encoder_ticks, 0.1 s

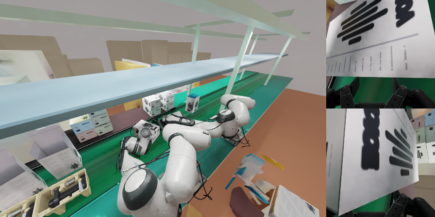R joints -63 -93 112 -102 157 150 -153, 487 254 44, 60 59 -54, 52 23 82, 70. L joints -54 -81 120 -156 135 148 28, 421 410 44, 62 -17 -76, -76 -34 -55, 70. Camera -245 678 790, 67 -52 -53, -61 -79 1
1332,992,3319,887,3834,3754,308,70,1436,1128,3419,278,3583,3733,2366,70

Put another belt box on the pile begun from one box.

1332,992,3319,888,3832,3754,309,70,1436,1124,3423,278,3588,3733,2366,70
